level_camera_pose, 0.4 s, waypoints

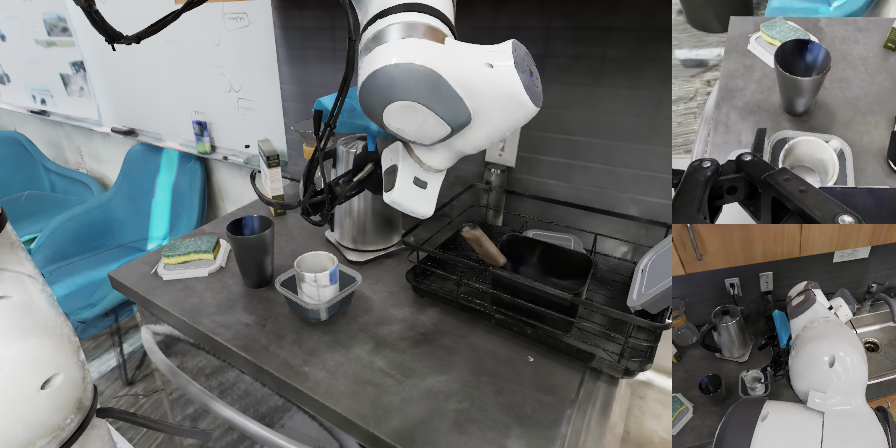R -32 278 617, -62 58 52, 64 -1 77, 88. Camera 506, -2 46 89, 100 5 0
R492570404438558552564499577088

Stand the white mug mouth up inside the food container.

R493570404437559550563501578089
